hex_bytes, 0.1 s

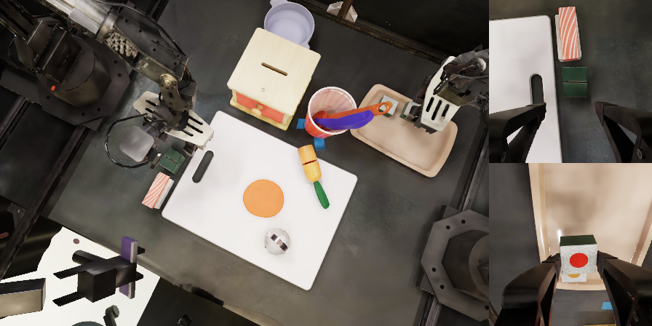R 372 648 246, 1 100 2, -47 2 -88, 36. L -139 638 165, -17 94 -31, -85 2 52, 57. Camera 707, 0 98 19, 100 0 0

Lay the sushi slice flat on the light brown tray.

7F67F8825800800800FFF7FD7FD7F8800800800000
